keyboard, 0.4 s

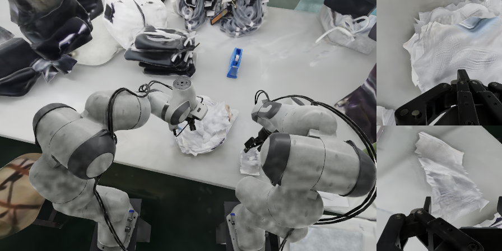R 331 992 426, -34 91 -23, -89 -39 -24, 88. L 30 941 540, 13 99 3, -20 0 98, 0. Camera 1104, 1 87 50, 100 -1 0

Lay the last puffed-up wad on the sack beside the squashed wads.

R> a17 f5 s6 i1 q1 l5 L> a30 r55 w8 i1 l4 z52
